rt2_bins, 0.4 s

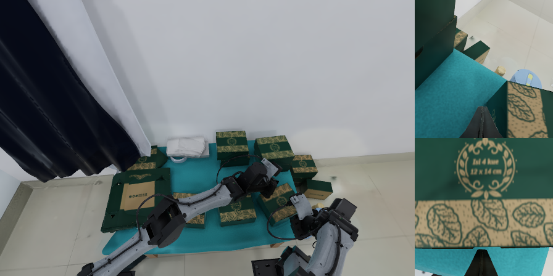R 151 -372 63, 45 17 -88, 31 -95 -2, 0. L 302 -351 64, 25 -84 -48, -86 -42 29, 0. Camera -46 -63 833, 62 -2 -78, -7 -100 -3

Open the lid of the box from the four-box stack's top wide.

0 128 128 128 128 128 128 255 127 127 128 128 128 128 255
